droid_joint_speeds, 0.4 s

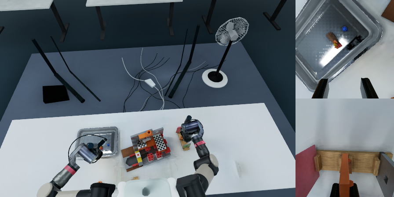R joints -49 -43 10 -73 -43 88 3, 440 -333 89, 10 2 -99, -98 -16 -10, 10. L joints -16 76 -7 -123 54 71 93, 346 344 169, 35 0 -94, -66 -71 -25, 46. Camera -96 -14 1426, 57 -3 -82, -8 -100 -2

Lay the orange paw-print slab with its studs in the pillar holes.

[0.03, -0.02, -0.02, -0.07, -0.01, 0.03, 0.02, 1.00, 0.00, 0.00, 0.00, 0.00, 0.00, 0.00, 0.00, 0.04]
